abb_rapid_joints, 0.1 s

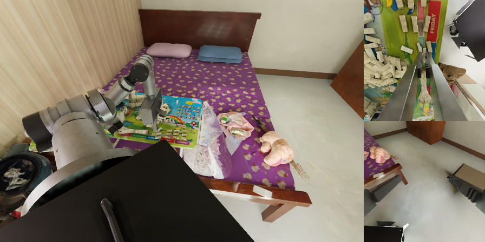R joints 79 -68 -61 -148 36 87 3, 406 -391 92, 81 2 -59, 4 -100 1, 92. L joints -95 -45 79 -139 -71 132 5, 326 516 46, -3 -5 -100, -70 -71 6, 6. Torso joints 388. Base. Head 52 44. Camera 119 43 580, 43 58 -69, 80 -60 0
T_ROB_R: MoveAbsJ [79.0,-68.0,-61.3,-148.0,36.3,87.2,2.8], vmax, fine, tool0;
T_ROB_R: g_MoveTo 92.0;
T_ROB_L: MoveAbsJ [-95.3,-44.9,79.1,-138.6,-71.0,132.0,4.6], vmax, fine, tool0;
T_ROB_L: g_MoveTo 5.8;
Set_torso [388.5];
Set_base [0.0,0.0,0.0];
Set_head [52.0,44.0];

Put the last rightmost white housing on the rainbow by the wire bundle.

T_ROB_L: MoveAbsJ [-91.6,-44.9,75.7,-143.6,-73.6,134.1,2.2], vmax, fine, tool0;
T_ROB_L: g_MoveTo 0.0;
Set_base [0.0,0.0,0.1];
Set_head [51.9,44.0];
